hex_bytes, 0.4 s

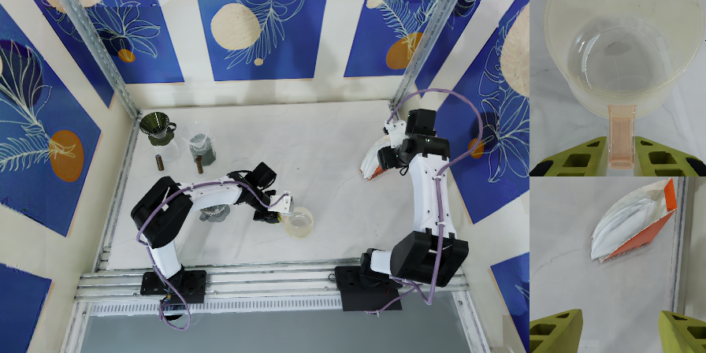R 373 735 501, 13 86 50, 97 -22 13, 47. L 24 910 385, 56 82 -11, -20 0 -98, 13. Camera 971, -2 86 51, 100 3 0

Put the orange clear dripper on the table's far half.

8008008008008008007B58B874160B98C8115FFFFF
